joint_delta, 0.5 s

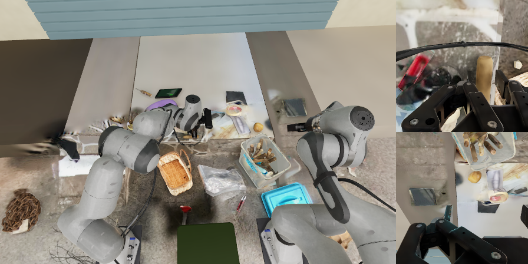R joints -3 -63 -7 -160 -2 125 -5, 349 -437 396, 48 2 -88, 0 100 2, 87. L joints -35 43 1 -94 -1 137 -122, 570 4 22, 0 0 -100, -100 0 0, 33. Camera -138 12 1178, 54 -2 -84, -5 -100 -1

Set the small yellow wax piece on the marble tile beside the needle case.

L529391507415513476582499
